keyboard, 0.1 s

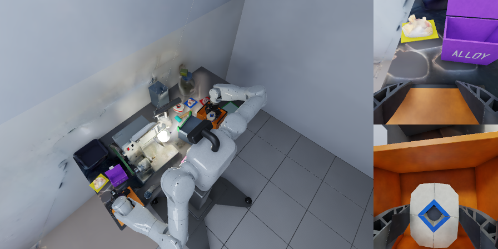R 221 1211 893, -6 98 -18, -72 8 69, 70. L -431 1249 286, -44 78 44, 71 1 70, 79. Camera 1260, 1 83 56, 100 -1 0

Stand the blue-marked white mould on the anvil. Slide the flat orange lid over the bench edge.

R> a1 r22 x12 L> d8 s8
